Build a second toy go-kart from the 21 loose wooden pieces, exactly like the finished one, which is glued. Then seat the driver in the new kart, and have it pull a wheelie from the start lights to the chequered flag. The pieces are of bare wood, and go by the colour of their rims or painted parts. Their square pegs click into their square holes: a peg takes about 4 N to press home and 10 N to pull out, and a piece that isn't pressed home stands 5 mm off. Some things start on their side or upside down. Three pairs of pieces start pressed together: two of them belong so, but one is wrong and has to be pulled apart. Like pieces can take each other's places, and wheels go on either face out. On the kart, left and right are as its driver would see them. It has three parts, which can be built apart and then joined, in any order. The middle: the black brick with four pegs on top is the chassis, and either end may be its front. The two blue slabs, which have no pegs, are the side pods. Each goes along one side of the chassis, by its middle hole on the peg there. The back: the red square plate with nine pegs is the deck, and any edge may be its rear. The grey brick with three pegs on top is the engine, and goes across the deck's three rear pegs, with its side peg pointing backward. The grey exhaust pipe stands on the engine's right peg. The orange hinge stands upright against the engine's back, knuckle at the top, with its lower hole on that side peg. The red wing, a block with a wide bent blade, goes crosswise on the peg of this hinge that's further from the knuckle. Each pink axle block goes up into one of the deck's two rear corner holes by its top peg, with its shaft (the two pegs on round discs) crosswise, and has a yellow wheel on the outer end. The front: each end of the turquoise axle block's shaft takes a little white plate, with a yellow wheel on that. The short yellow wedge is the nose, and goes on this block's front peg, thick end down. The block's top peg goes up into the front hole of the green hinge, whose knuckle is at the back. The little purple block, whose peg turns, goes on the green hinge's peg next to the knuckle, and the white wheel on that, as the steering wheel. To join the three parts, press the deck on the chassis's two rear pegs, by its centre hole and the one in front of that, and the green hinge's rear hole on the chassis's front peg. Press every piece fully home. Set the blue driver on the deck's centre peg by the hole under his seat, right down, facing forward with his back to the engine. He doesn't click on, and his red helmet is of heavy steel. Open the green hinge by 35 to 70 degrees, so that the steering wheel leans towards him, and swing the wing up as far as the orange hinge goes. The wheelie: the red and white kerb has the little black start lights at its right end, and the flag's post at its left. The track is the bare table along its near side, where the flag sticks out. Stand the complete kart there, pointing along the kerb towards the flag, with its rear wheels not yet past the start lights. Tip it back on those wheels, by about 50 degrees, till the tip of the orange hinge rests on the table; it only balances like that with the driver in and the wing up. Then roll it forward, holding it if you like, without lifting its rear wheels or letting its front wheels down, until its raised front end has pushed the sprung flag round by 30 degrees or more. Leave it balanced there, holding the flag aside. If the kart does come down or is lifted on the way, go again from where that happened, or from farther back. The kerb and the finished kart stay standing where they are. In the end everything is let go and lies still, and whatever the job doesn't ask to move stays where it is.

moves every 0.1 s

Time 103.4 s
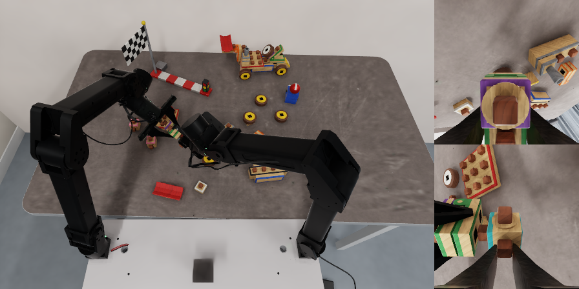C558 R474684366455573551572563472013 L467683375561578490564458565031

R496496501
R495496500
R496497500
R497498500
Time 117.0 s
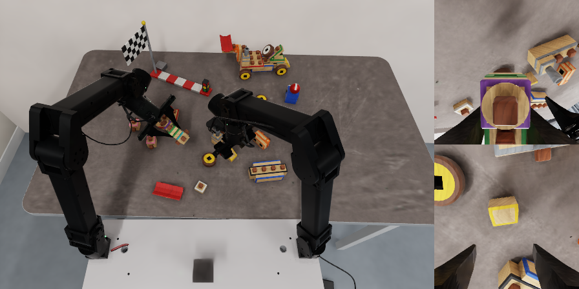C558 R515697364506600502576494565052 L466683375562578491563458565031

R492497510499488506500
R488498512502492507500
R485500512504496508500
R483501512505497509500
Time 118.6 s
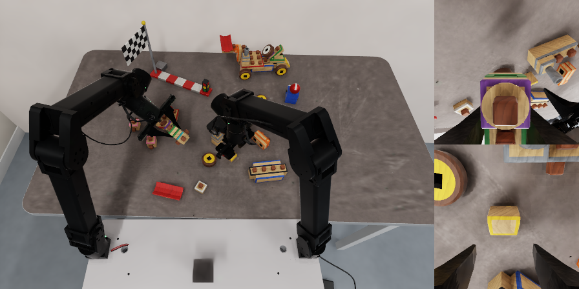C558 R515700365502600499566499575052 L466683375562578491563458565031

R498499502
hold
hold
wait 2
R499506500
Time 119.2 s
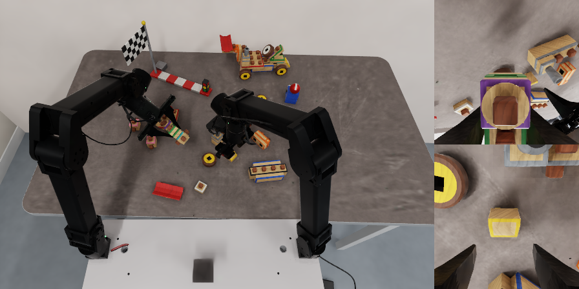C558 R515700366502600500566499575052 L466683375562578491563458565031

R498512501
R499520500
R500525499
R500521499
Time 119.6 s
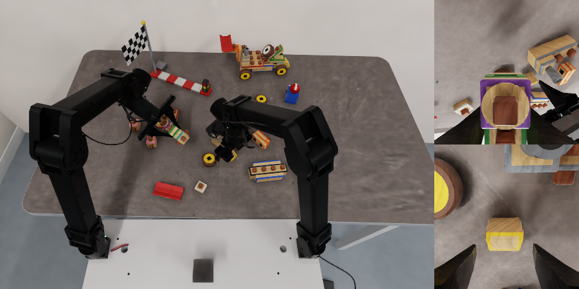C558 R514707366501600500566499575052 L466683375562578491563458565031

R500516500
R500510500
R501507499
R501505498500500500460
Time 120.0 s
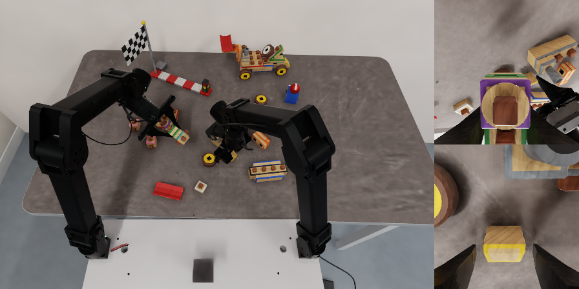C558 R514710367501600501566499575044 L466683375562578491563458565031

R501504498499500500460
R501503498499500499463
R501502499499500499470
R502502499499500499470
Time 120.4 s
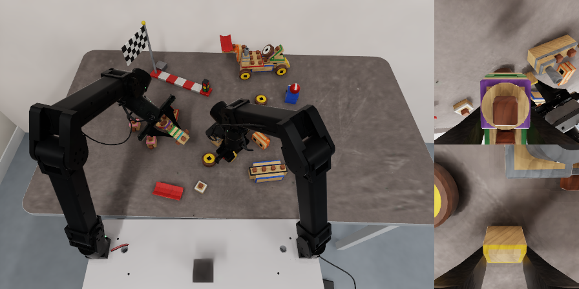C558 R514710366501600500566499575031 L466683375562578491563458565031

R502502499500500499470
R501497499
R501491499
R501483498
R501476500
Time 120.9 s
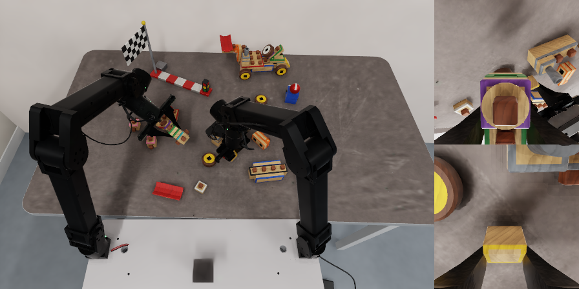C558 R514706366501600500566499575031 L466683375562578491563458565031

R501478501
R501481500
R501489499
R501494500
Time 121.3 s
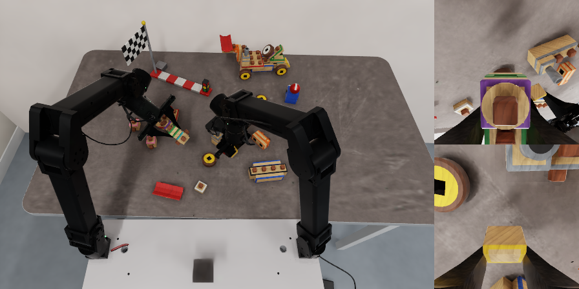C558 R514701366501600500566499575031 L466683375562578491563458565031

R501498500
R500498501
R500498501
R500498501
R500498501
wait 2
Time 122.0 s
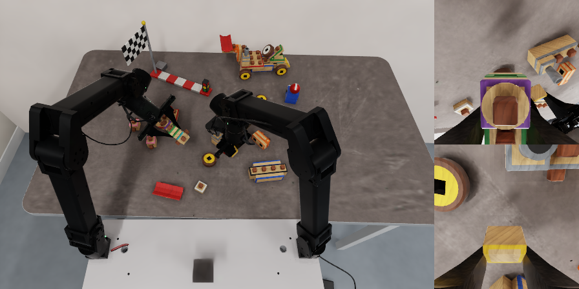C558 R514701366502600500566499575031 L466683375562578491563458565031

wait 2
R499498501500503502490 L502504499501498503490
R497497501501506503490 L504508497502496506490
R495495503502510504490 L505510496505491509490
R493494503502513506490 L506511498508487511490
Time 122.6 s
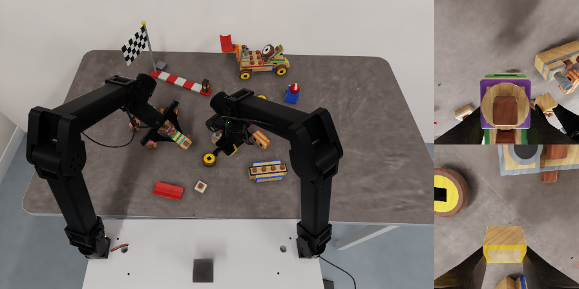C558 R513699367499600502572499569031 L468687372556583496563461567031

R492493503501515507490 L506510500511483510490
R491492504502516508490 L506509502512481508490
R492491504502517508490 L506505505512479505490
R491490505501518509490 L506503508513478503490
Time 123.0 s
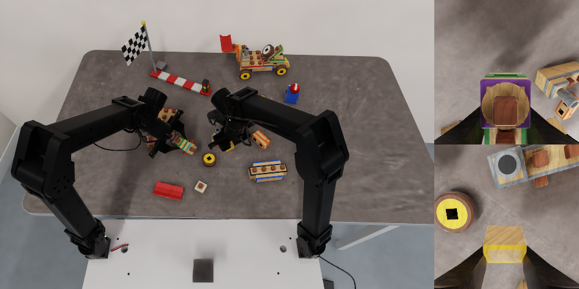C558 R509695368490599506585505553031 L471691369546587517552458574031

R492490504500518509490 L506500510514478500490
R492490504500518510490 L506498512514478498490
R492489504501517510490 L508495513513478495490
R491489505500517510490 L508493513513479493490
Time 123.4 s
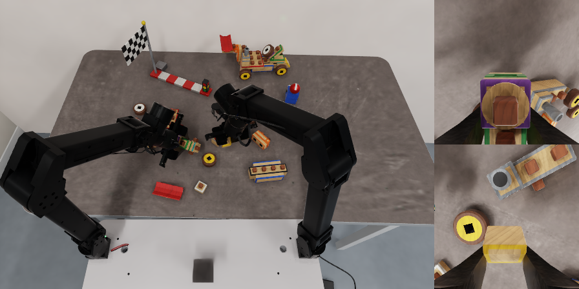C558 R506690369480598510593515534031 L474693370541583539533447578031

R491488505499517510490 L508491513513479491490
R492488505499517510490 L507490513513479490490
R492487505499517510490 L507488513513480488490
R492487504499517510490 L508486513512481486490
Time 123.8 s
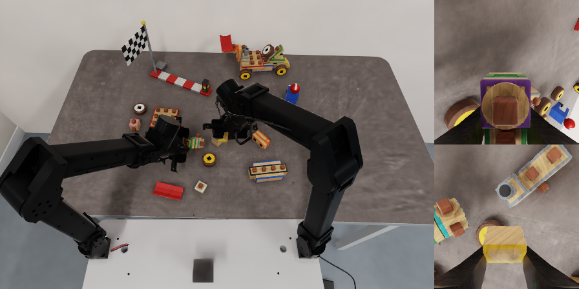C558 R503686370472595513595526516031 L477692371539574556512436576031

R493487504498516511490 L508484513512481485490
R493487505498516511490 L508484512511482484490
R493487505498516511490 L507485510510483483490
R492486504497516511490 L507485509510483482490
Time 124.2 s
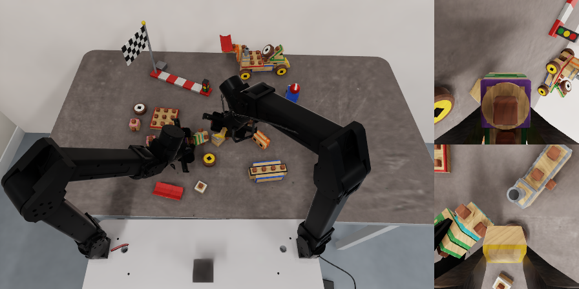C558 R500680371462591518592540493031 L481689373538558572483428567031

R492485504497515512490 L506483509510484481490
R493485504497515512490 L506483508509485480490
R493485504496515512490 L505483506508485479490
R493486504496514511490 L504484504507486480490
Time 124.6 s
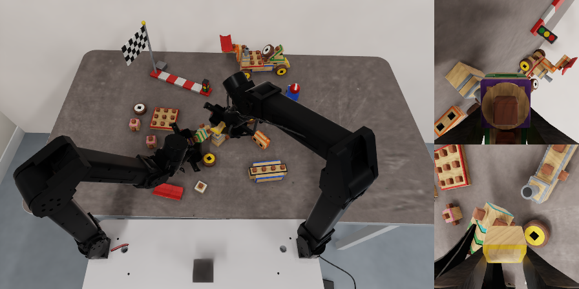C558 R498673372453586521582551474031 L485686374536543583457429556031

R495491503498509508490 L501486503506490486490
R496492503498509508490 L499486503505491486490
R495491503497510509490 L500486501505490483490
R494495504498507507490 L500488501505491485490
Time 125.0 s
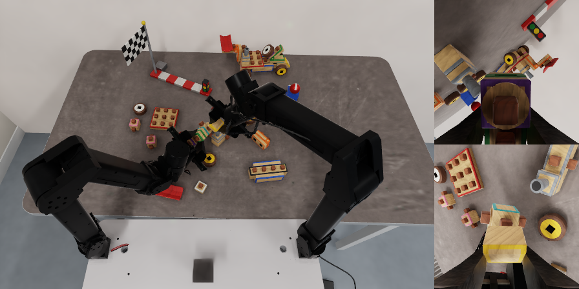C558 R496670372448582523573557463031 L486684374535535587443434549031

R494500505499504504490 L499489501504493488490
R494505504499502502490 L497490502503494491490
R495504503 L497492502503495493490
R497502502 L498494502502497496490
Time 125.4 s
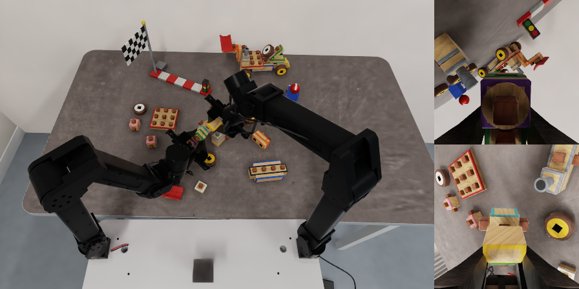C558 R494671373446581524570559459031 L486682374533529590434439544031

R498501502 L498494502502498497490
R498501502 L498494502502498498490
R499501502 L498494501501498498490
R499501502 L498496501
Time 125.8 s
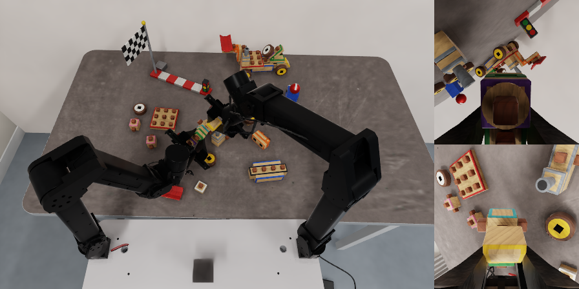C558 R494671374446581524570559459031 L486681374533527591432440542031

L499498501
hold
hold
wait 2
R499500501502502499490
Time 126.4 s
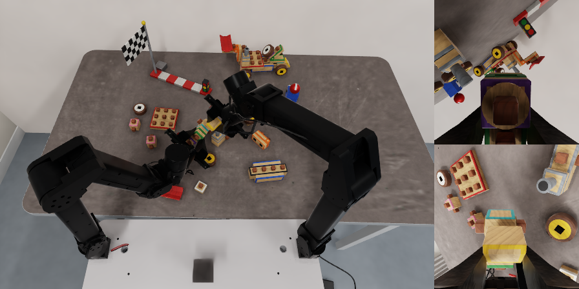C558 R494671374446580525570559459031 L486681374532527591432440542031

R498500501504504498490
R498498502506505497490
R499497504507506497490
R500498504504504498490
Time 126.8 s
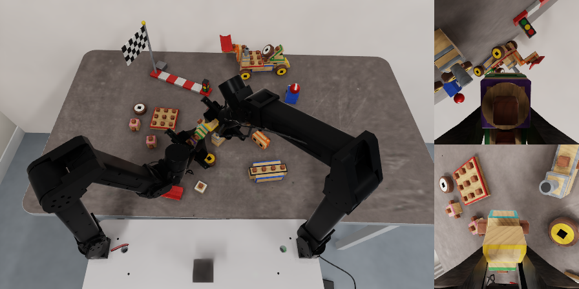C558 R492671374449580531570560460031 L486681374532527591432440542031

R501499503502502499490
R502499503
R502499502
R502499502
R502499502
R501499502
